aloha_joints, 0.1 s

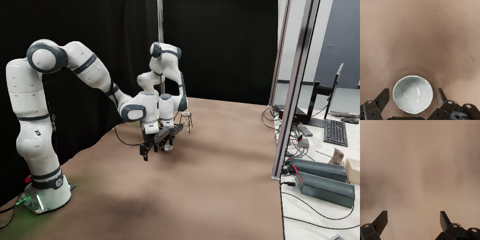R joints 43 4 2 -141 0 145 52, 340 -190 112, 0 0 -100, -15 -99 0, 88. L joints -26 32 -29 -121 28 146 -62, 326 60 20, 0 0 -100, -22 -98 0, 85. Camera 826 -1097 767, -31 86 -40, 94 33 0
[-0.452, 0.554, -0.499, -2.116, 0.488, 2.554, -1.078, 0.97, 0.757, 0.062, 0.029, -2.467, -0.003, 2.534, 0.908, 1.00]

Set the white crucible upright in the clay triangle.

[-0.450, 0.550, -0.502, -2.117, 0.485, 2.551, -1.076, 0.50, 0.757, 0.062, 0.029, -2.467, -0.003, 2.534, 0.908, 1.00]
